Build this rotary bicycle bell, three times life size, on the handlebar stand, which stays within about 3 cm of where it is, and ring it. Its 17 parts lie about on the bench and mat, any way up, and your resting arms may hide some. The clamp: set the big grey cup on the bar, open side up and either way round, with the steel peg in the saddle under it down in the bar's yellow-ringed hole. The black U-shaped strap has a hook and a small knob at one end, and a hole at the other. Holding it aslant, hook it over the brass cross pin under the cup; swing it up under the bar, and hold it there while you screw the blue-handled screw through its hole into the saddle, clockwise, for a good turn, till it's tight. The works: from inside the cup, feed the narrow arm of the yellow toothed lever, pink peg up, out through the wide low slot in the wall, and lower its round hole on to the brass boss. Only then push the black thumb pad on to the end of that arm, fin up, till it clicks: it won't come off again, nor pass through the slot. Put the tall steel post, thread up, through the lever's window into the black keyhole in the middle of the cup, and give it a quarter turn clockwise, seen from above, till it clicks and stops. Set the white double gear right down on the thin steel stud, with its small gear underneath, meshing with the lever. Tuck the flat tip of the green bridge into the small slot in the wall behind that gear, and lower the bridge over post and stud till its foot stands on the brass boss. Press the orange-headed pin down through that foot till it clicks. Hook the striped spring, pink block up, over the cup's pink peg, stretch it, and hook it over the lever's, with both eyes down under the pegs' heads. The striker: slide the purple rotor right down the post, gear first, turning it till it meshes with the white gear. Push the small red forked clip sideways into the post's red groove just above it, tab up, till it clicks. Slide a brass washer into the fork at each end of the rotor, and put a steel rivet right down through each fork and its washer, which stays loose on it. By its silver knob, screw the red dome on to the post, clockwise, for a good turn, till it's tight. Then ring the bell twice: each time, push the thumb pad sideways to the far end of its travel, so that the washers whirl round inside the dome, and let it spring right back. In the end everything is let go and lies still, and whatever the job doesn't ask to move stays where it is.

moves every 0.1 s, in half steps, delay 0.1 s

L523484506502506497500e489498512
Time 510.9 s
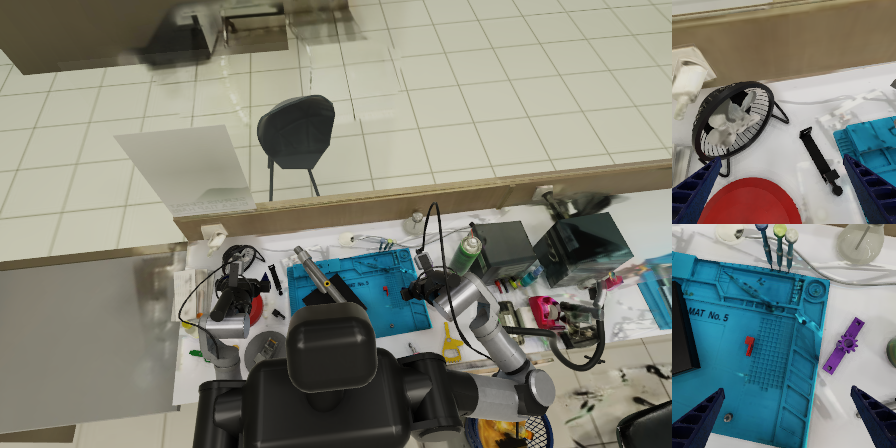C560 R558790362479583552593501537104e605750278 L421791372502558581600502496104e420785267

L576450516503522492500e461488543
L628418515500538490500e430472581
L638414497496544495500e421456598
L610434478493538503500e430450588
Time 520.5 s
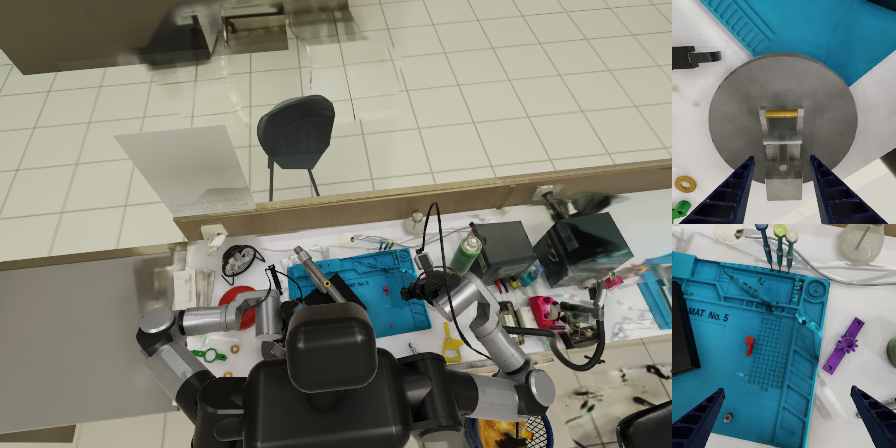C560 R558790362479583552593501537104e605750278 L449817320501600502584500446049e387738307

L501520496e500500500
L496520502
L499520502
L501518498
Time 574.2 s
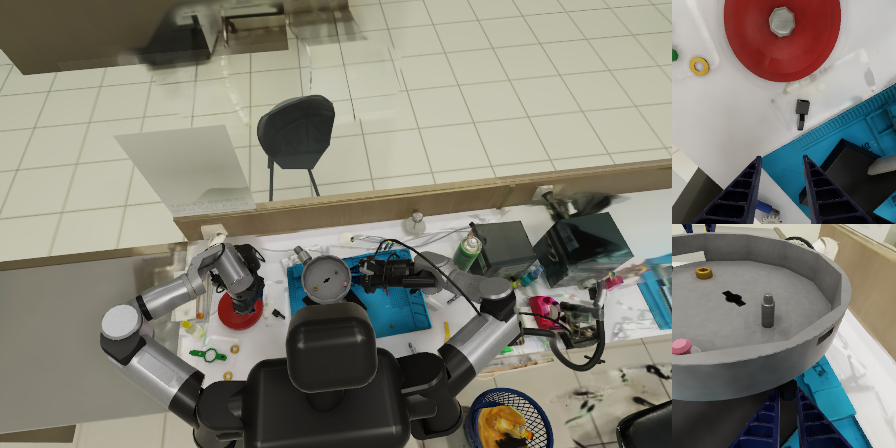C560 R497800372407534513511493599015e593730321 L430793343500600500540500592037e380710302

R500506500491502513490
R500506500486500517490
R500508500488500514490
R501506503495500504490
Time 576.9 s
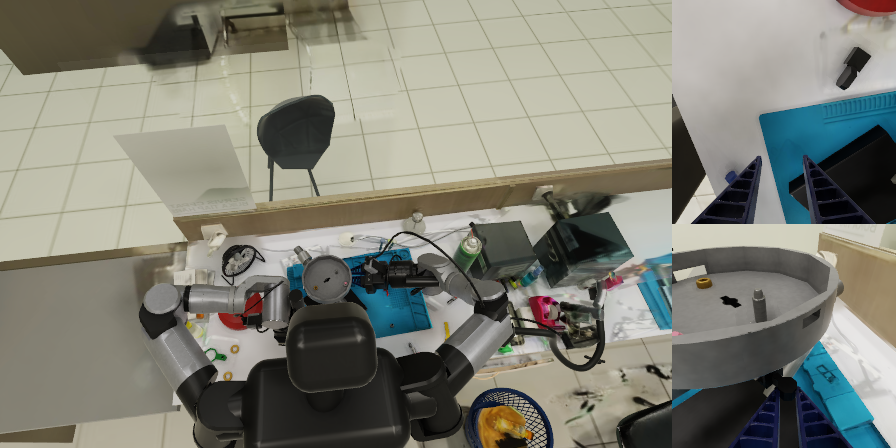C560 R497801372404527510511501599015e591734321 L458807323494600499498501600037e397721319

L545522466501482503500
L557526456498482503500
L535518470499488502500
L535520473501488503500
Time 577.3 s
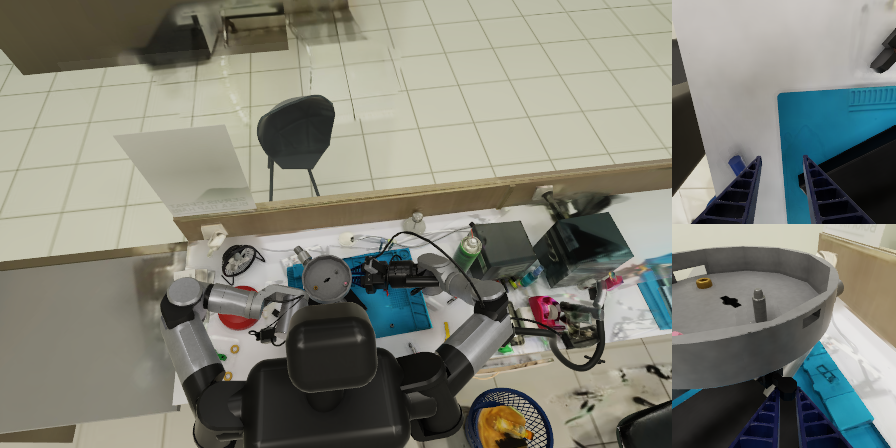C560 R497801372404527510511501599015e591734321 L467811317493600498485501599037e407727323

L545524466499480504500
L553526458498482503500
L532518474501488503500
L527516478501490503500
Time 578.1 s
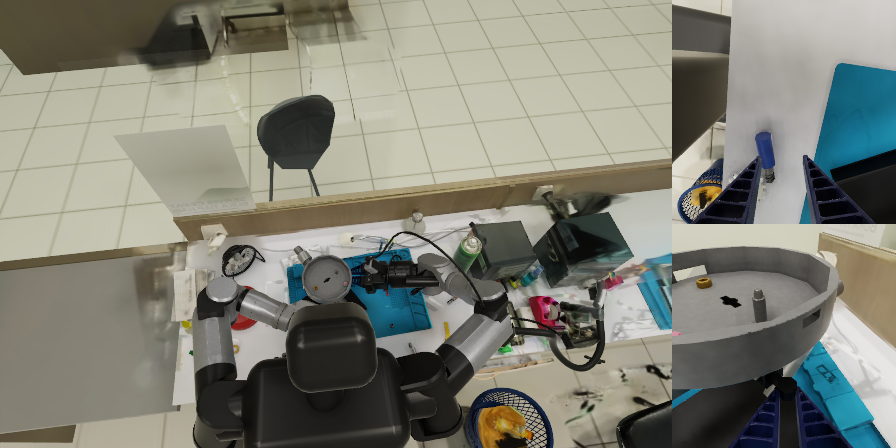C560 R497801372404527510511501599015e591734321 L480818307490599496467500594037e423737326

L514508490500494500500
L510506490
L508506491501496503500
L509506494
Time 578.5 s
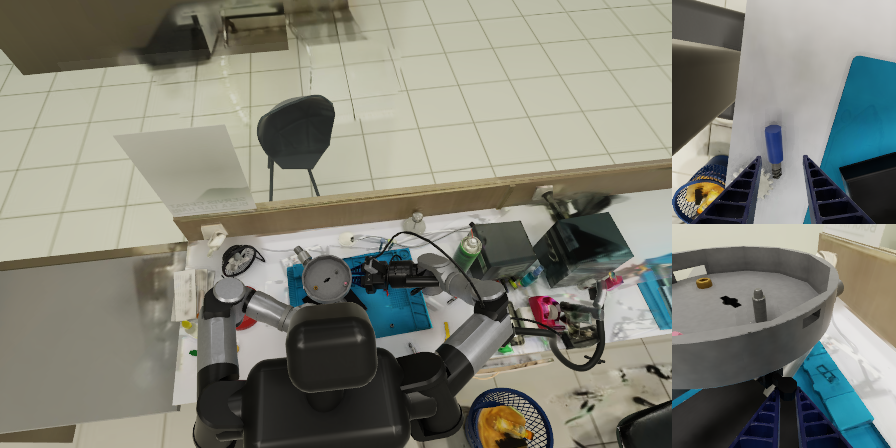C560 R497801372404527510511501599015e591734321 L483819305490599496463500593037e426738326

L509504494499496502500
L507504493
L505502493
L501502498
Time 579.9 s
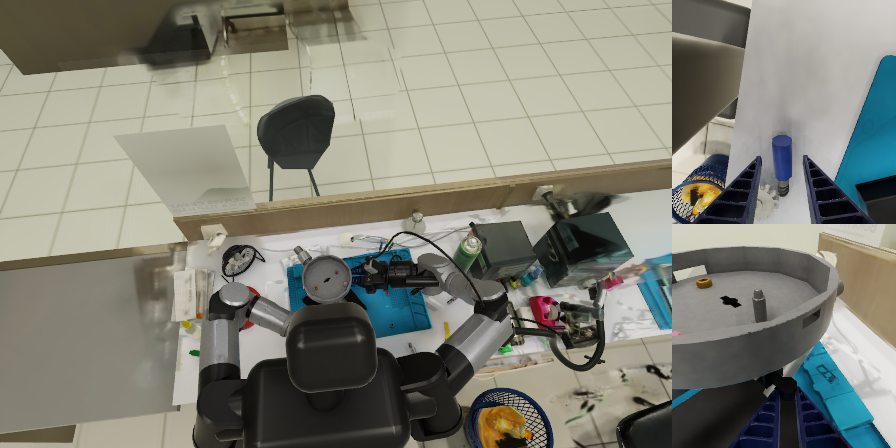C560 R497801372404527510511501599015e591734321 L483828304491600496462500592037e426744324

L499514497
L500512500
L498512499
L499514497
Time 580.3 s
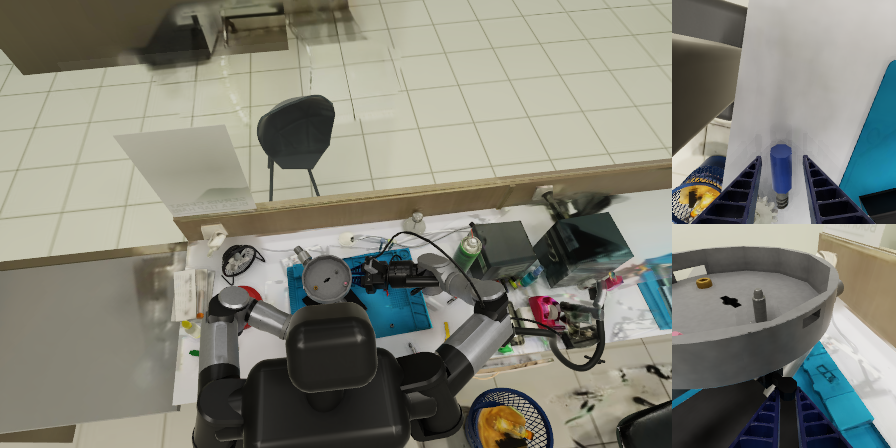C560 R497801372404527510511501599015e591734321 L482830304491600496462500592037e425747323

L501514498
L501508498
Le493508495
Le493508495
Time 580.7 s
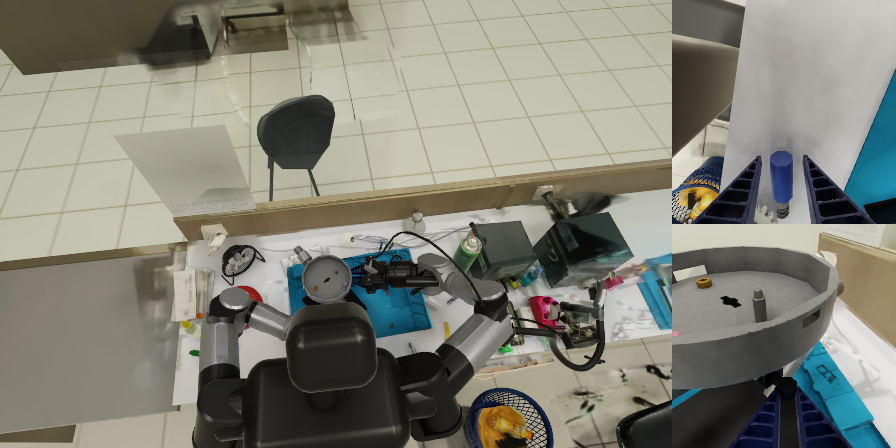C560 R497801372404527510511501599015e591734321 L482832303491600496462500592037e425748323

hold
hold
hold
hold
L502498501501500498464
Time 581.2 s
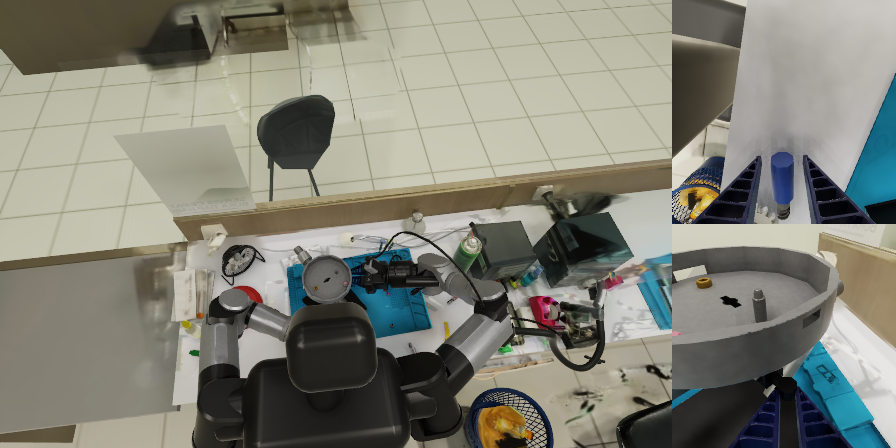C560 R497801372404527510511501599015e591734321 L482832303492600496462500592030e424749322

L500498500501500498464
L500500500500500500478
L500500500500500500484
L500500500500500500484
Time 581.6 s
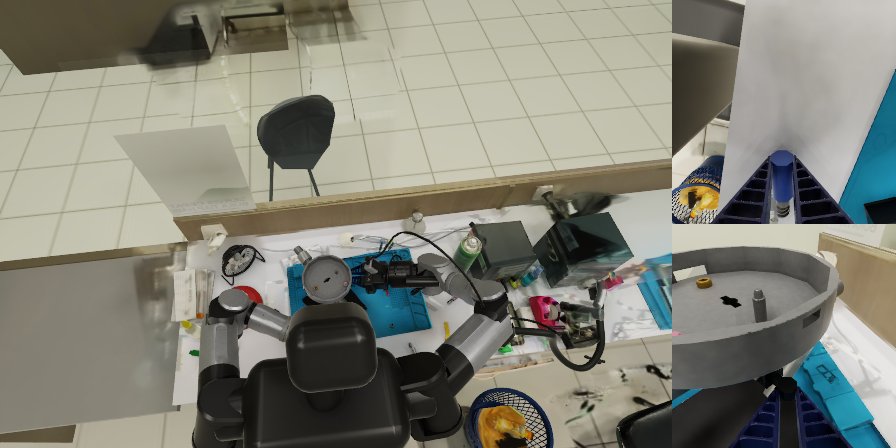C560 R497801372404527510511501599015e591734321 L482831303492600496462501592018e422746323

L500500500500500500484
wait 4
L496464502497498498490
L495430504
L481428528490494490490
L467442541480490484490
L457456553476484481490
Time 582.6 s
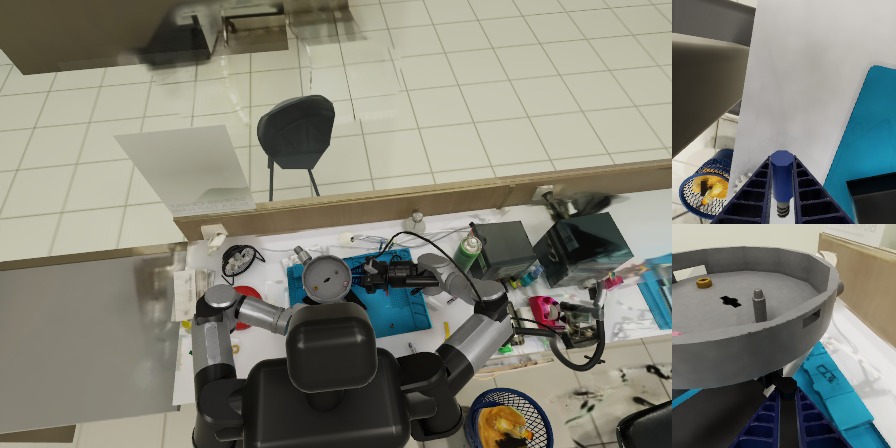C560 R497801372404527510511501599015e591734321 L477818308500599484459514590018e412741322

L462464549475484480490
L475480534486488488490
L475480534486488488490
L466470535475488483490
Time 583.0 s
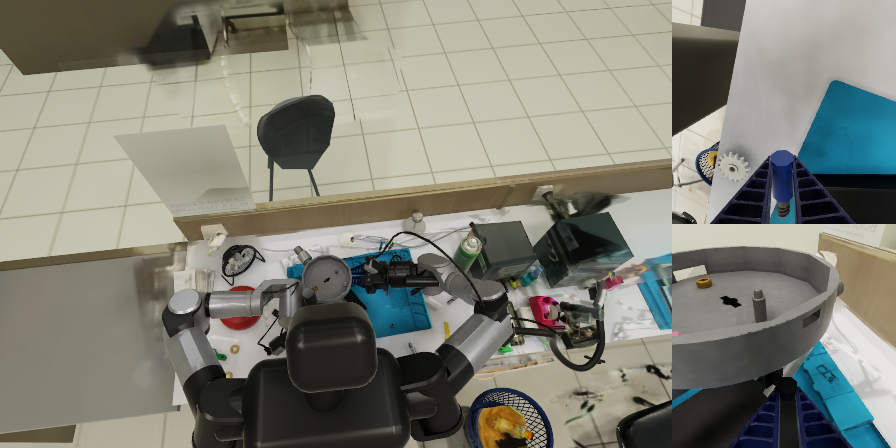C560 R497801372404527510511501599015e591734321 L472813313511595472456530585018e400736317

L471482538485486490490
L474482535485488490490
L465470537477490484490
L468480539485488490490
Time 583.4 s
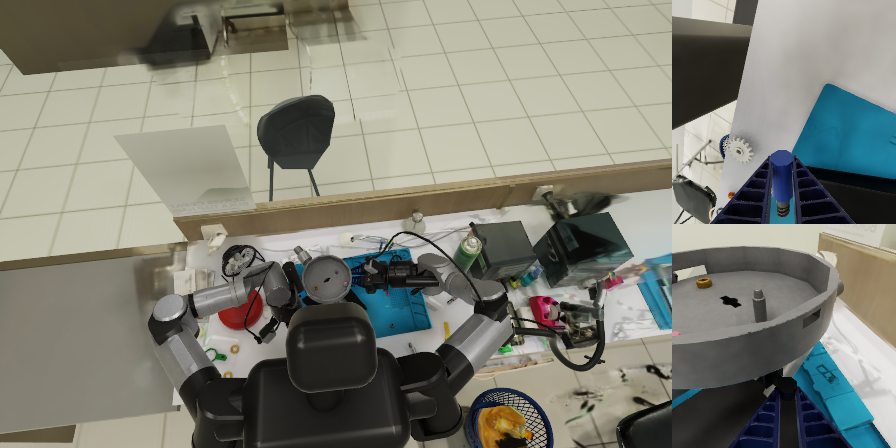C560 R497801372404527510511501599015e591734321 L465807322523588460453547575018e394735314

L472480534485488490490
L465472537477488484490
L471482536485488490490
L475484529487488491490
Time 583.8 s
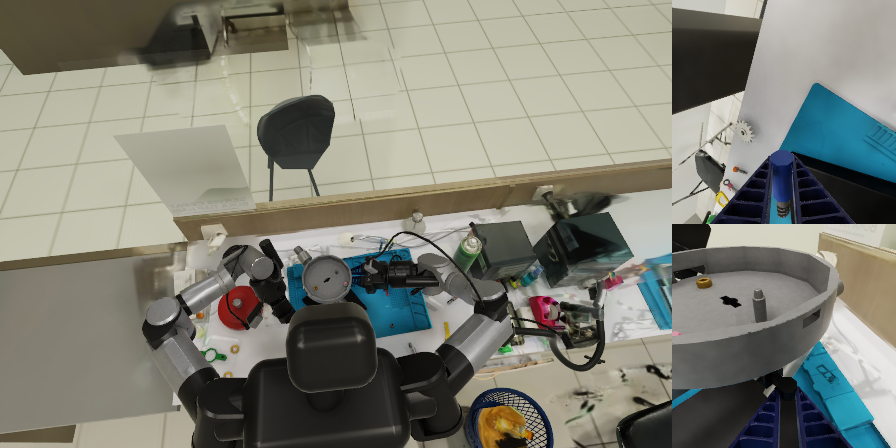C560 R497801372404527510511501599015e591734321 L460803328533582452452558566018e392735313

L476478527483492489490
L475482534484490491490
L487486523490492493490
L498490521493494495490
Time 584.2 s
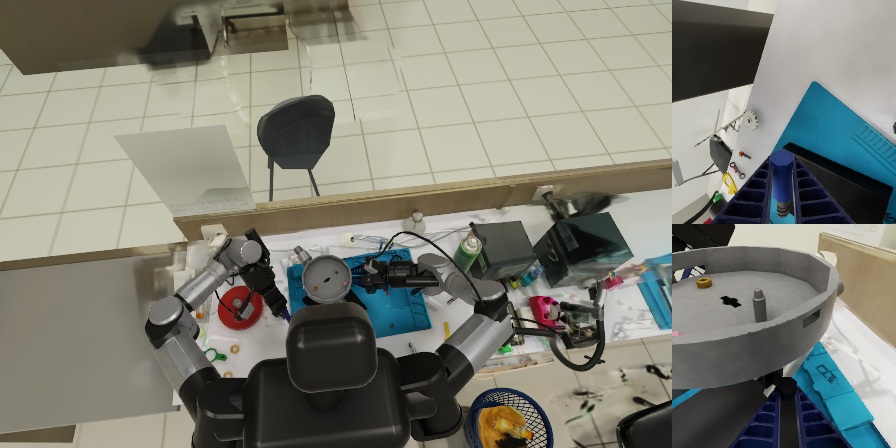C560 R497801372404527510511501599015e591734321 L456800332540574446453567558018e394735314

L508492520
L511494520498498496490e519486518
L509496516e514482515
L503500514
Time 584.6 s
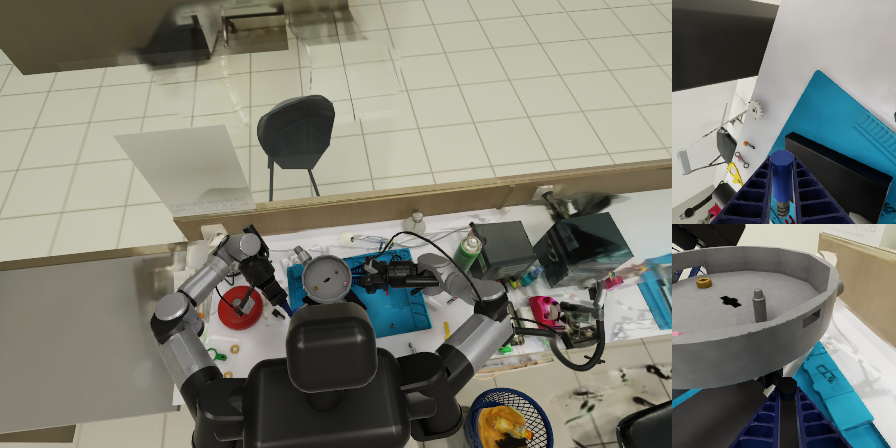C560 R497801372404527510511501599015e591734321 L457799336543572445454570555018e397735316

L505496513498500499490
L507496512
L507496512497498498490
L504496508
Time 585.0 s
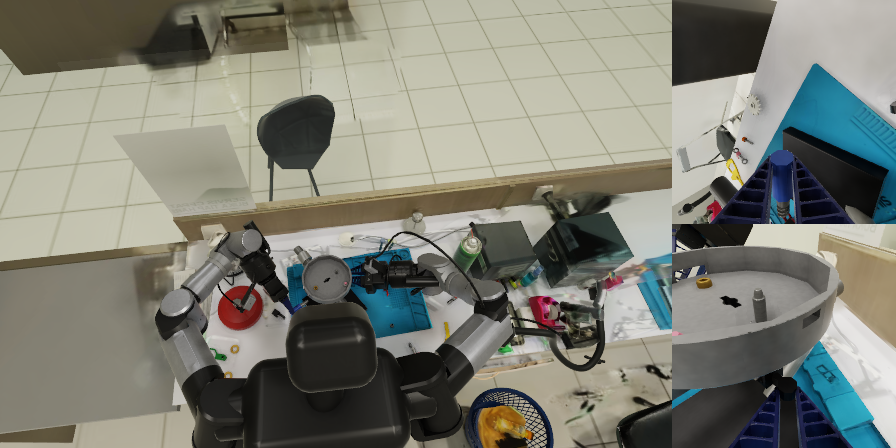C560 R497801372404527510511501599015e591734321 L458798338544571444455571554018e400734318

L501498503e504488505
Le501486503
L496500502
hold
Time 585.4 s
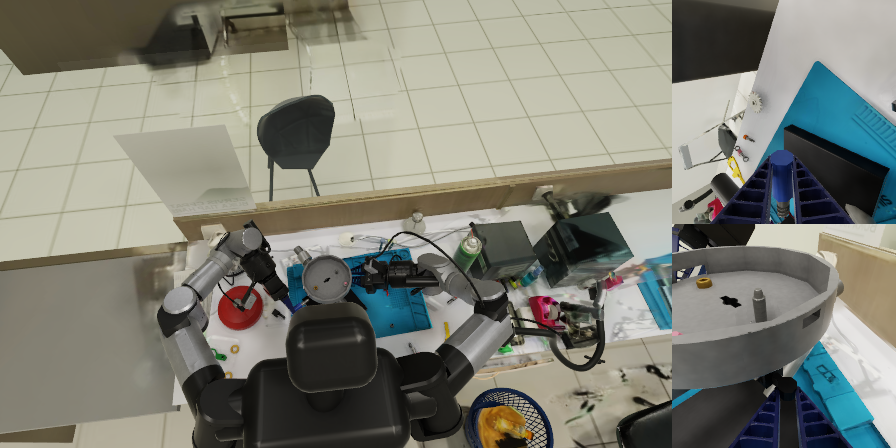C560 R497801372404527510511501599015e591734321 L459798338544570444455571554018e401733319

hold
hold
L509498508
L517498514
L518498512503500499490
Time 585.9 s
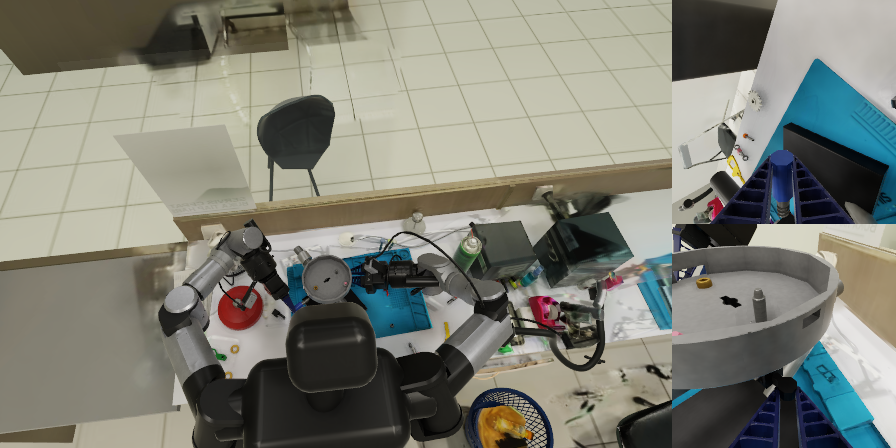C560 R497801372404527510511501599015e591734321 L461798340544570444455571554018e402733320

L507500507
L505500506
L509498508
L510498510e512486508
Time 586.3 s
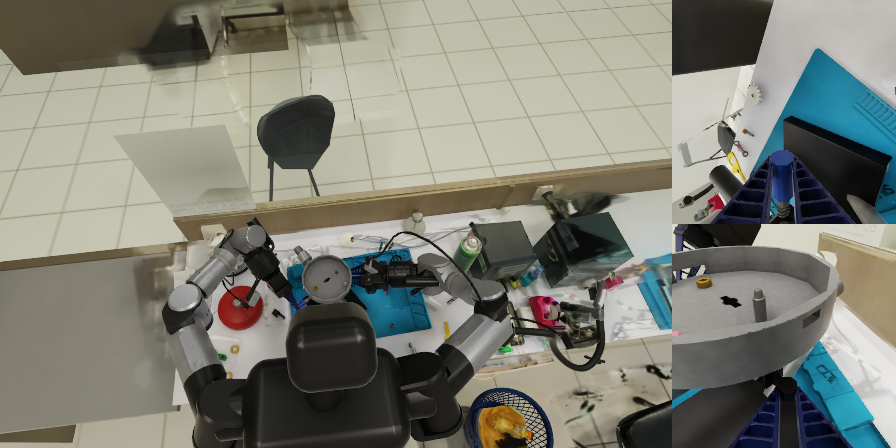C560 R497801372404527510511501599015e591734321 L462798341545571445455571554018e404732321

L509500508e510486510
L508502510
L507500507
L503498502
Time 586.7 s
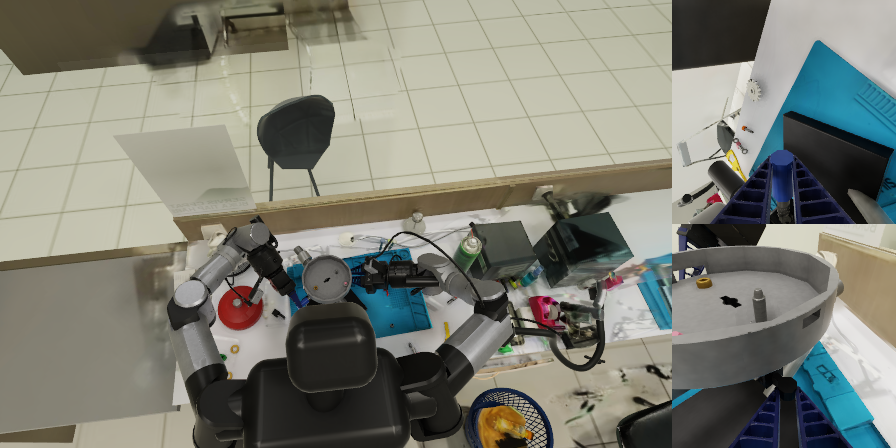C560 R497801372404527510511501599015e591734321 L464798343544571445455571555018e406731323

hold
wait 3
L502500501501498498490
L504500505
L505502503
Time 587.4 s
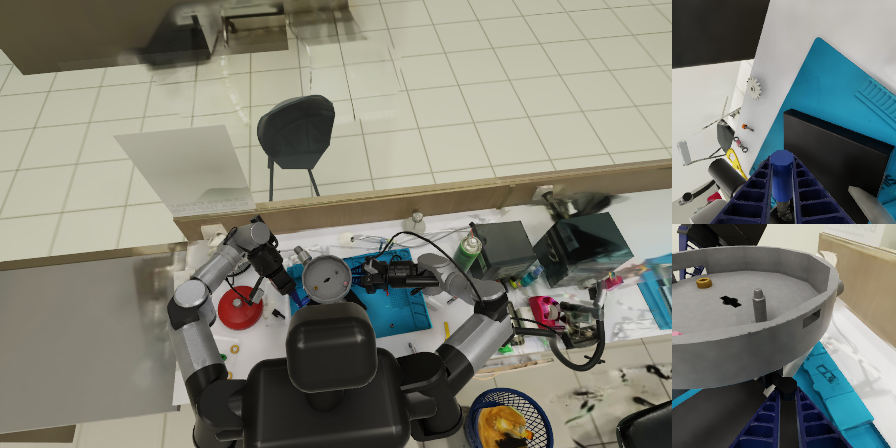C560 R497801372404527510511501599015e591734321 L464798343545571446455570555018e407731323

L507502505
L507502505
L507500507
L505500506
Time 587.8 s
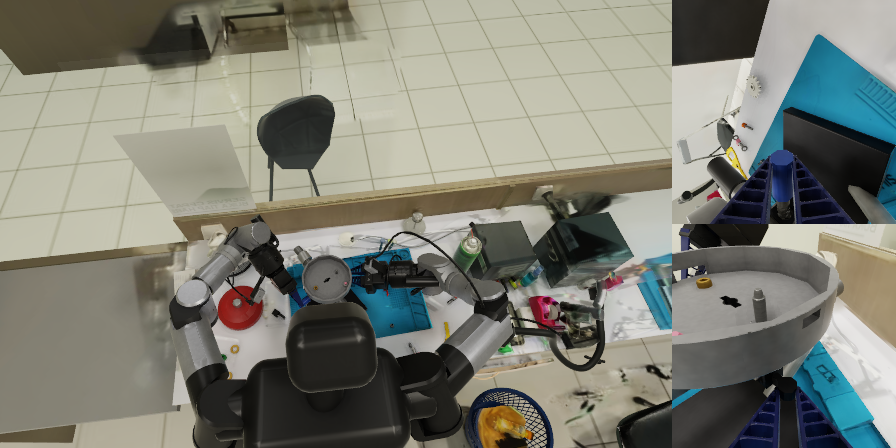C560 R497801372404527510511501599015e591734321 L465798344545570445455571554018e408731323

L505500506e501490503
L507500505e499490502
L505498506
L505498506
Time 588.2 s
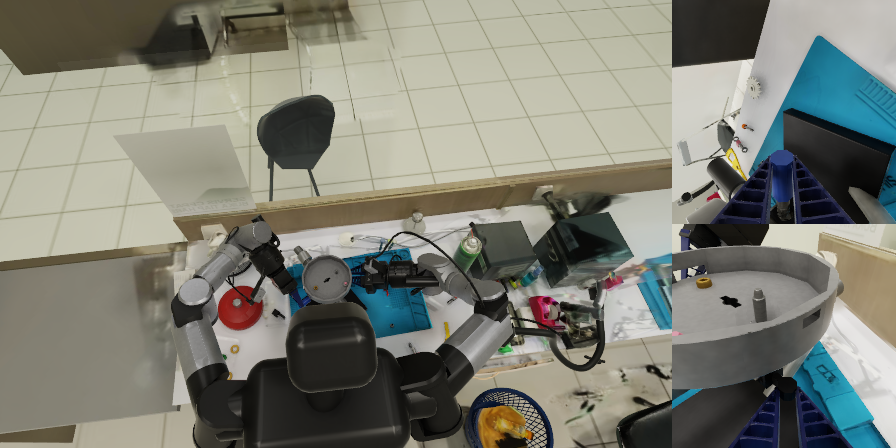C560 R497801372404527510511501599015e591734321 L465798344545571445455571554018e408730323

L505498506
L505498506
L505498506
L505498506
L505498506
L505498506
L505498506
L505500506
L502498504
L499498502
L497498498
L496498495
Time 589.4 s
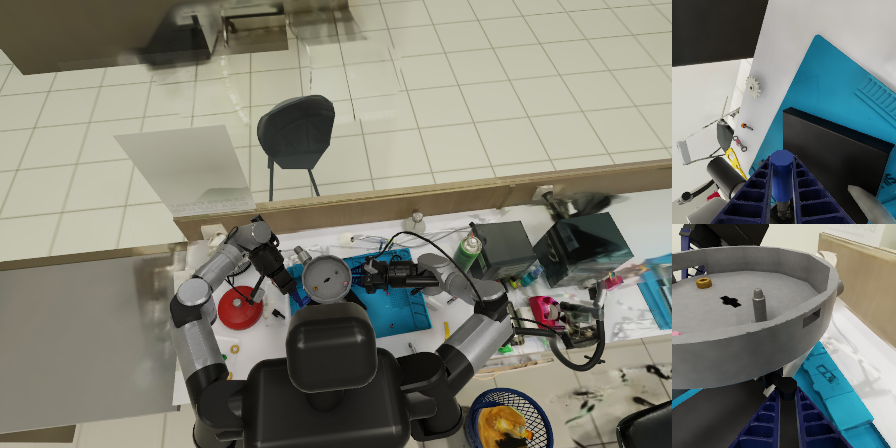C560 R497801372404527510511501599015e591734321 L465798344545571446455570555018e407730323

L496500495
hold
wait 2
L502500501
L505500503
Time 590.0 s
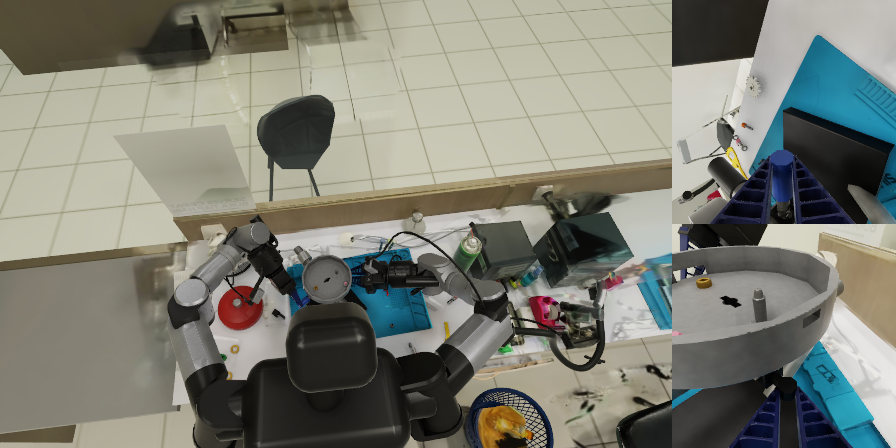C560 R497801372404527510511501599015e591734321 L465798344546571446455571554018e407730323

L507500505
L507498505
L507498505
L507500505
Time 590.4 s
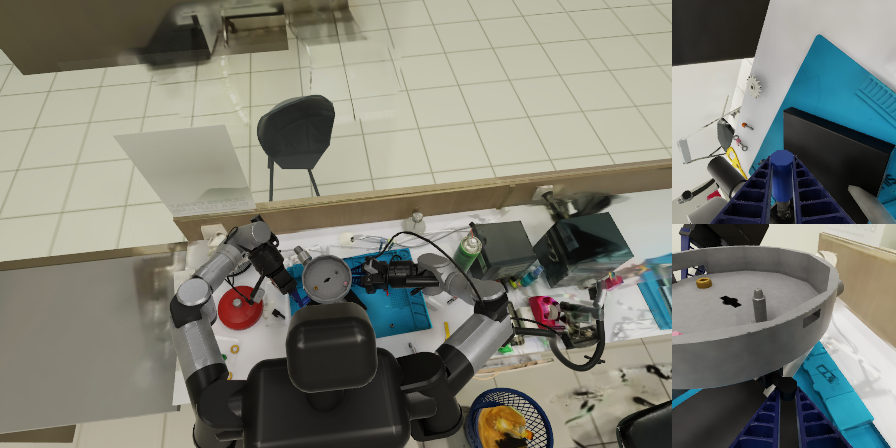C560 R497801372404527510511501599015e591734321 L465798344545570445455571554018e408730323

L507500505
L507500505
L505498506
L505498506
L507498505
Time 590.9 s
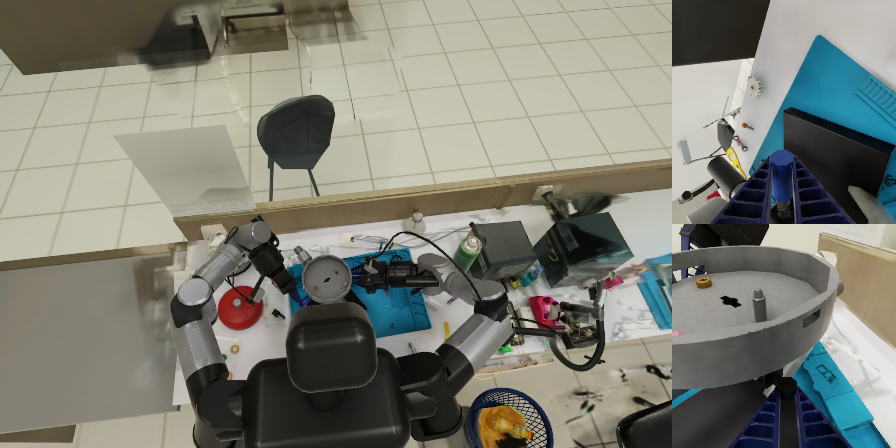C560 R497801372404527510511501599015e591734321 L465798344545570445455571554018e408730323

L507498505
L505500506
L505500506
L507498505
L507498505
L505498506
L503500502
L500502500
L498502499
L495504497
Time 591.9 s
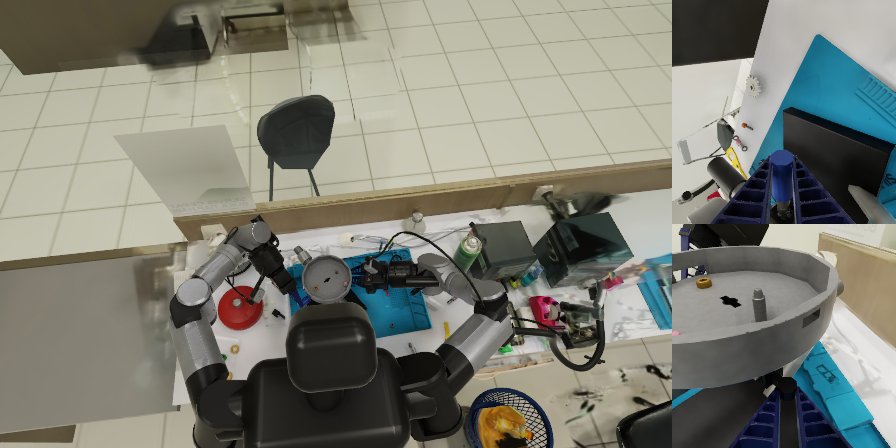C560 R497801372404527510511501599015e591734321 L465798344545571446455571555018e407730323

L495502497
hold
hold
hold
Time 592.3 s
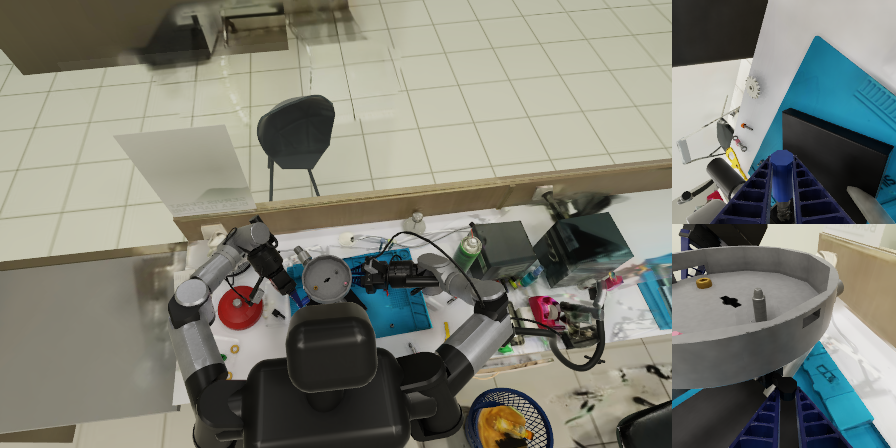C560 R497801372404527510511501599015e591734321 L464798344545571446455571555018e407730323

L502500501
L505502503
L508500506
L508500506
L504498505
hold
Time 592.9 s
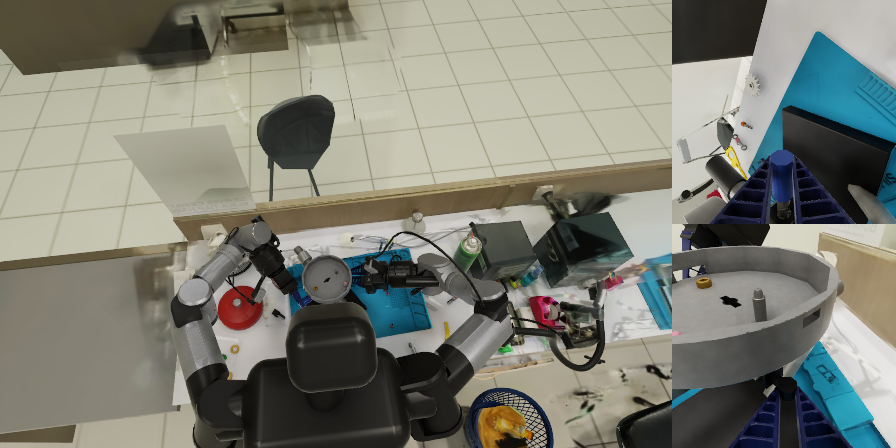C560 R497801372404527510511501599015e591734321 L466799344546571446455571554018e408731323

hold
hold
L502500504
L505500503
L507500505
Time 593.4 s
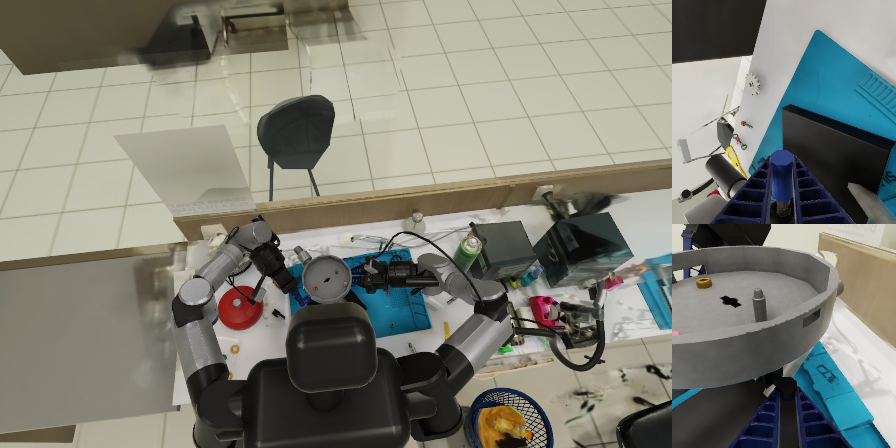C560 R497801372404527510511501599015e591734321 L466798345545571446455571554018e409731324

L505500506
L505500506
L504502505
L505502503
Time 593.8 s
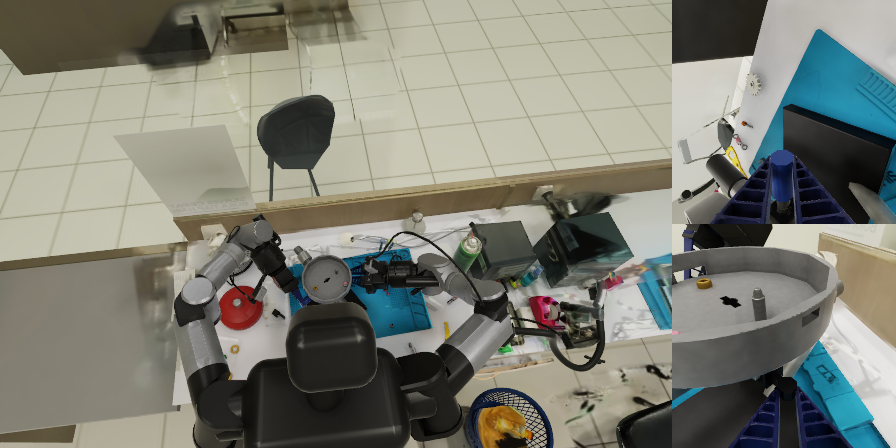C560 R497801372404527510511501599015e591734321 L467798345545571446455571554018e410731324

hold
hold
L505500503
L509500508
L510502510
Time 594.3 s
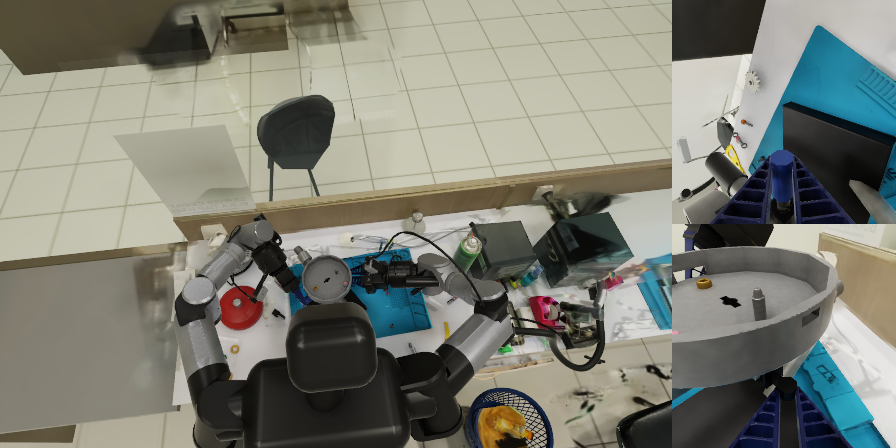C560 R497801372404527510511501599014e591734321 L468798346546571446455571554018e411731325

L505502506
hold
hold
hold
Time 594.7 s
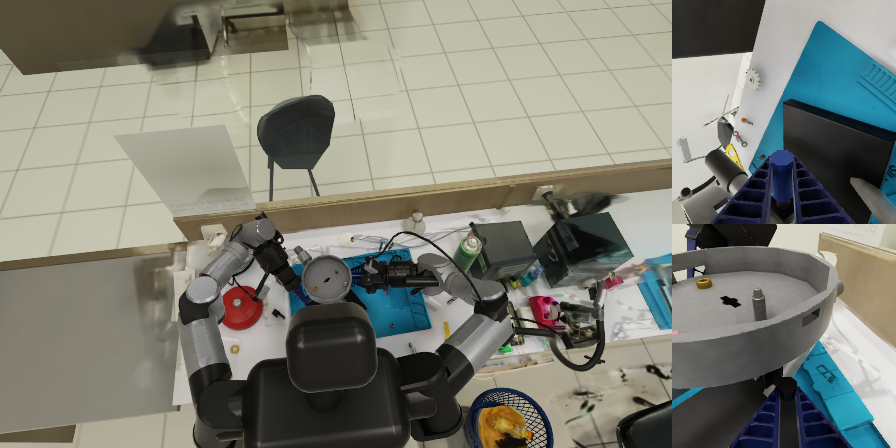C560 R497801372404527510511501599015e591734321 L468798346545570445455571554018e413731325

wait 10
L501500503502500501517
L502500504502500501517
L502500501502500501514
hold
hold
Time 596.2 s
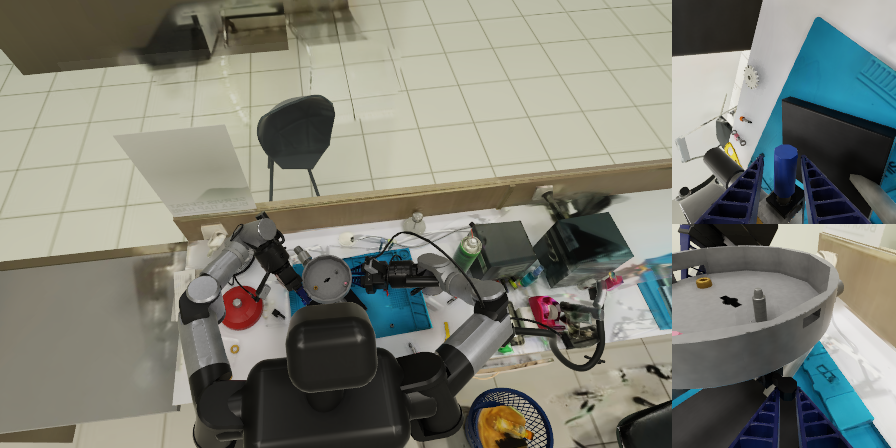C560 R497801372404527510511501599015e591734321 L469798347545571446455570555033e413731325

L497500498
hold
L496502499515500496500
L494502498530500491500
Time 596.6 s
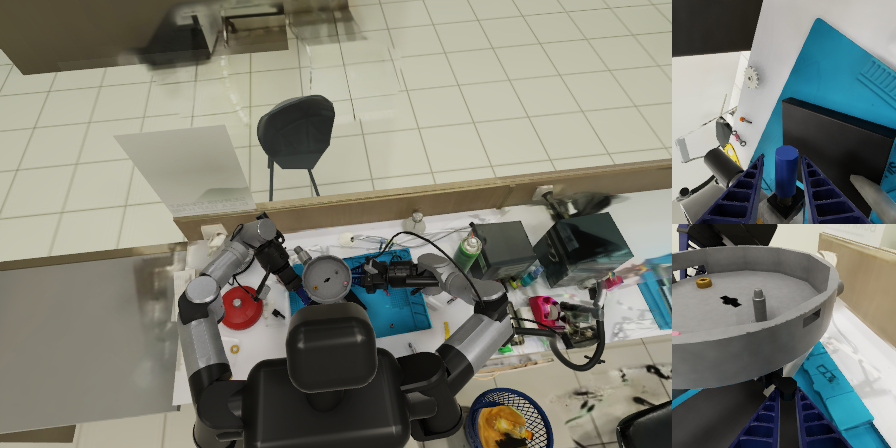C560 R497801372404527510511501599015e591734321 L468799348547575453455566560033e406729322

L492500490536502490500
L499500487534504489500
L499500487534504489500
L496502488536502490500
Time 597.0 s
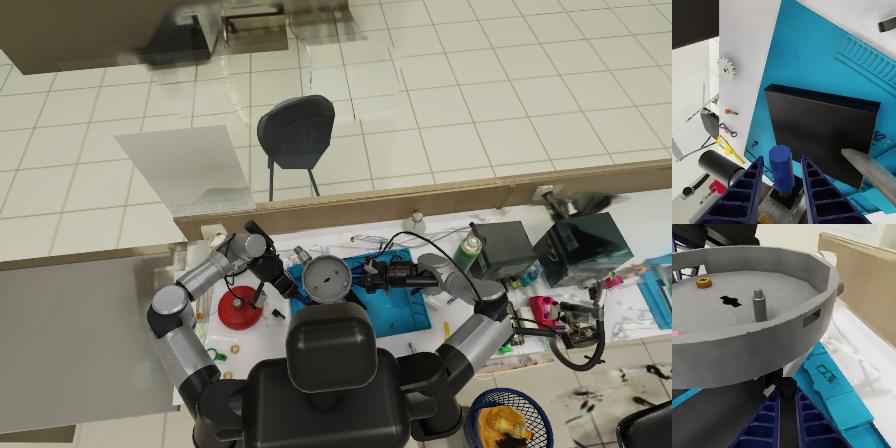C560 R497801372404527510511501599015e591734321 L467799348552581474460551576033e391726314

L496500488537502489500
L498500489534504489500
L500500490534502489500
L501500491534502489500
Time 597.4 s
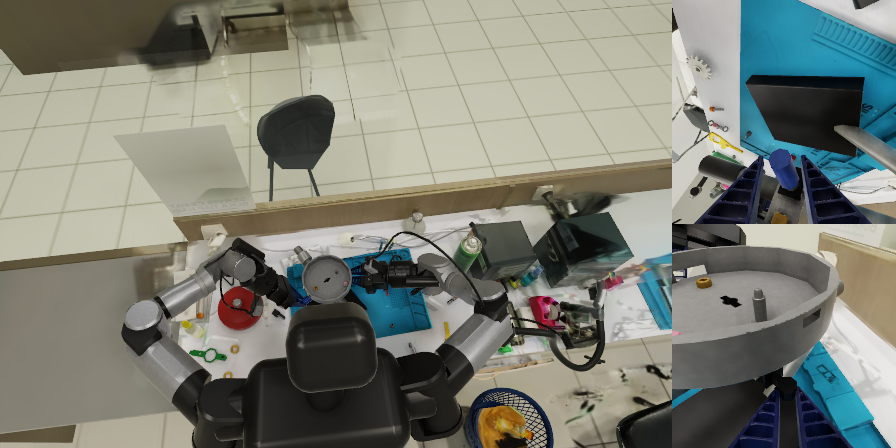C560 R497801372404527510511501599015e591734321 L467799347557582493463533587033e382724305

L501502491534502489500
L503500495536502490500
L502500494534502489500
L505500493534502489500
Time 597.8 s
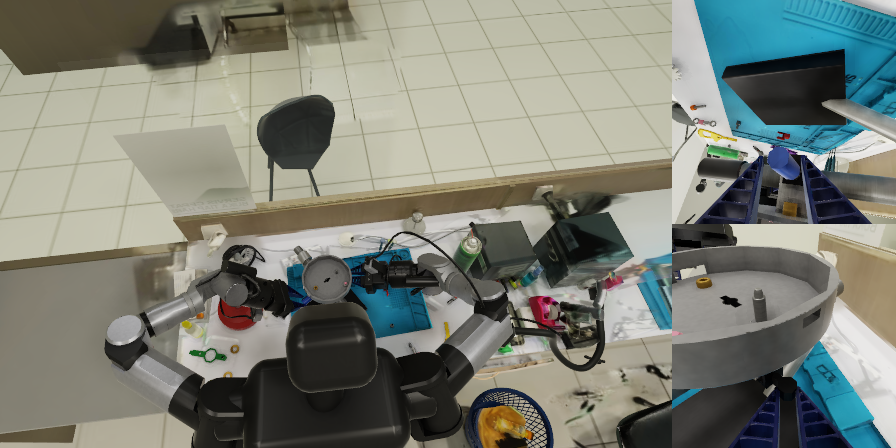C560 R497801372404527510511501599015e591734321 L467798348564575516466509594033e375723295

L503504495533500491500
L505504493533500491500
L502504494533500491500
L503504492534502489500
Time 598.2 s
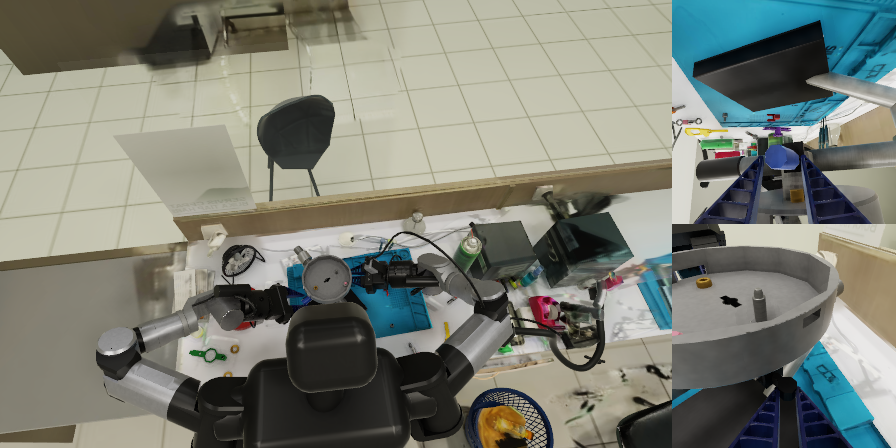C560 R497801372404527510511501599015e591734321 L468798349569563535466485593033e371725288

L502504494534502489500
L499506494531500490500
L501504496533498491500
L502504497533498491500e498554457
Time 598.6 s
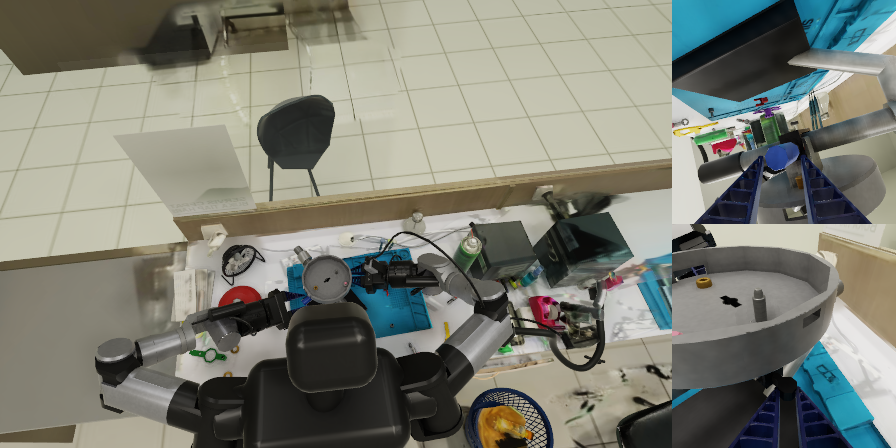C560 R497801372404527510511501599015e591734321 L469797349574547549466464587033e370731282

L500504500533498491500
L499504502534500489500
L498506499534500489500
L500508500533500491500e512546489
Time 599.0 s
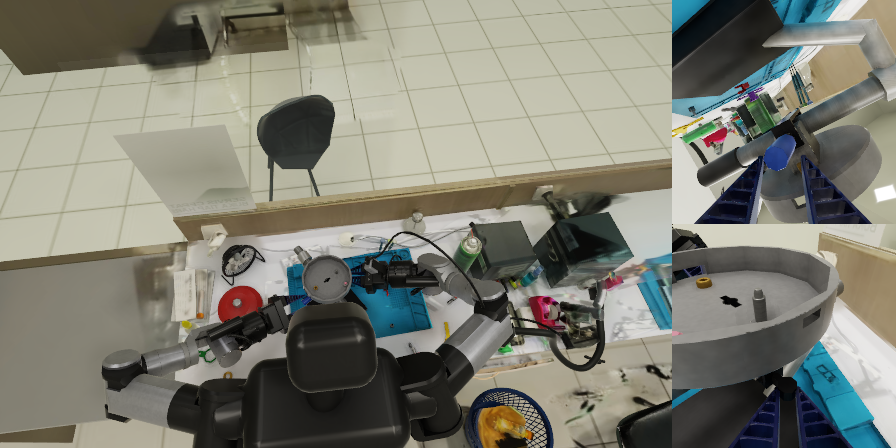C560 R497801372404527510511501599015e591734321 L469796349577529558462447576033e371738279

L500508500533500491500
L496506502533498491500
L497508501534498492500
L498510499534500492500
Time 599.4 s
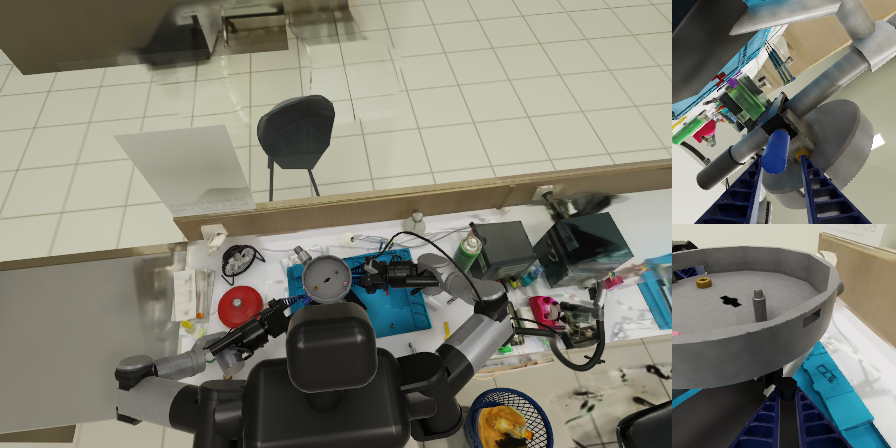C560 R497801372404527510511501599015e591734321 L470796350578504562457431558033e375748278

L498510499518500495500
L497510501
L498504499
L498504499
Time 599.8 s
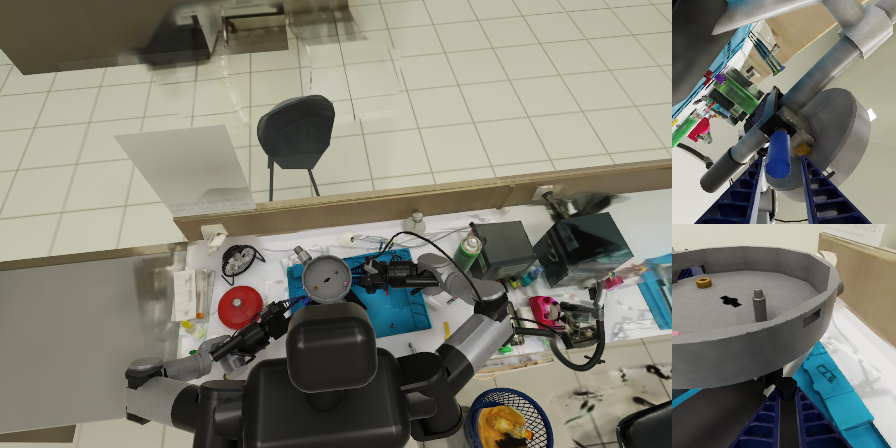C560 R497801372404527510511501599015e591734321 L470797349578501563456429555033e377752278

L498504499
L498504499
L498504499
L498504499
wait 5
L502500501498502499500
hold
L502496501
hold
hold
